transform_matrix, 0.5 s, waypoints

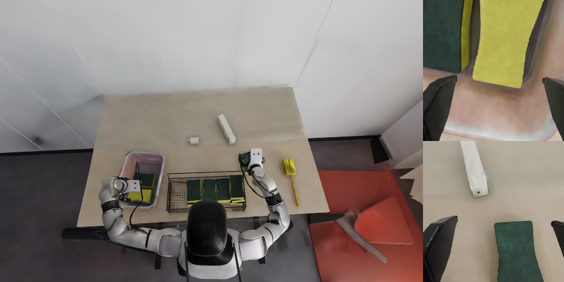R 415 -164 137, 85 17 -49, 16 -98 -7, 79. L 231 383 93, 14 -11 -98, -99 -7 -13, 70. Camera -82 -21 1110, 50 3 -86, 3 -100 -2
right matrix: 0.496 0.158 0.854 0.415 0.014 -0.985 0.174 -0.164 0.868 -0.074 -0.490 0.137; gripper: 0.079
left matrix: 0.054 -0.989 0.140 0.231 -0.991 -0.070 -0.111 0.383 0.120 -0.133 -0.984 0.093; gripper: 0.070

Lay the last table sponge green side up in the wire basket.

right matrix: 0.583 0.160 0.797 0.432 0.072 -0.987 0.145 -0.177 0.809 -0.027 -0.587 0.099; gripper: 0.081
left matrix: 0.054 -0.989 0.141 0.231 -0.991 -0.070 -0.113 0.383 0.122 -0.134 -0.984 0.093; gripper: 0.069
